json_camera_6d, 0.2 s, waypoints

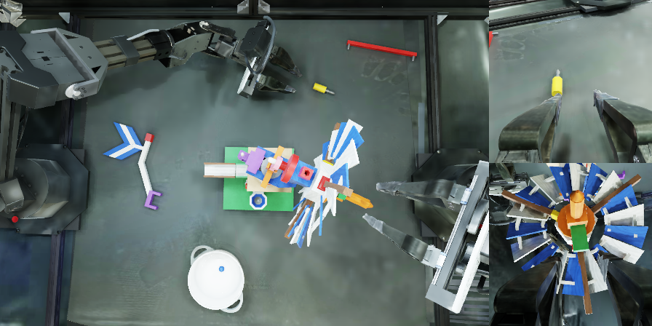R 163 50 363, -66 -25 71, -43 90 -9, 32. L 110 -180 664, 90 39 19, -38 92 -8, 31. Camera 694, -2 -9 -100
{"right": {"position": [0.163, 0.050, 0.363], "rotation": [0.612, 0.362, 0.703, -0.433, 0.897, -0.085], "gripper": 0.032}, "left": {"position": [0.110, -0.180, 0.664], "rotation": [0.210, -0.003, -0.978, -0.378, 0.922, -0.084], "gripper": 0.031}}

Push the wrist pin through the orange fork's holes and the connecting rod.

{"right": {"position": [0.163, 0.050, 0.363], "rotation": [0.613, 0.361, 0.703, -0.433, 0.898, -0.084], "gripper": 0.032}, "left": {"position": [0.116, -0.193, 0.673], "rotation": [0.207, 0.006, -0.978, -0.371, 0.926, -0.073], "gripper": 0.031}}
